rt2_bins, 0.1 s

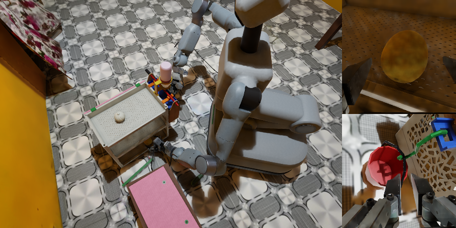R 351 -84 179, 10 70 -71, 75 41 52, 15. L 464 205 39, 82 -36 -43, -41 -91 0, 88. Camera 208 707 1366, 9 -49 -87, -98 -18 0

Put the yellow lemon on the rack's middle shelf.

0 128 128 128 128 128 128 216 131 126 125 128 129 128 32
